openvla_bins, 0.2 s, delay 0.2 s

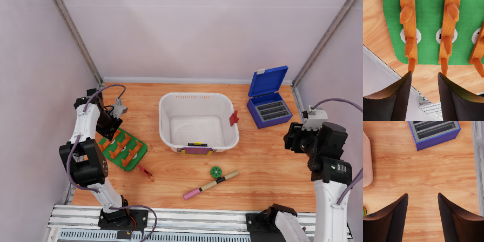R 413 63 781, 6 -41 91, 100 5 -4, 44. L -338 68 961, 7 40 91, 83 48 -28, 38. Camera 970, -1 -51 -86

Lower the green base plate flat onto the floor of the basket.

128 128 128 128 128 128 131 136 132 125 142 136 122 116
